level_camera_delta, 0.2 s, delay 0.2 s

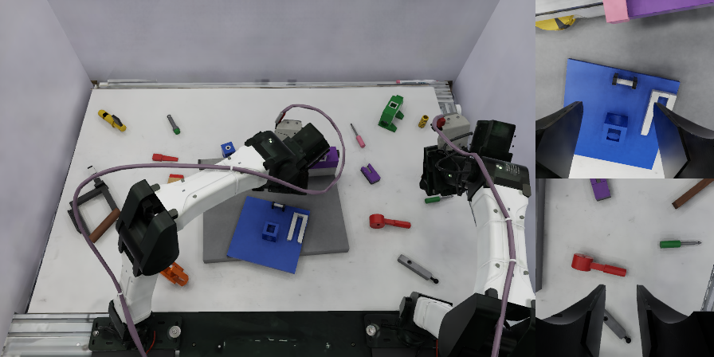R 356 754 448, -14 77 63, 98 1 20, 30. L 23 807 470, -1 85 53, 100 6 -7, 68. Camera 954, 0 86 52, 100 0 0

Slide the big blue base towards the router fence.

R500500500500500500501 L488514443476517498501
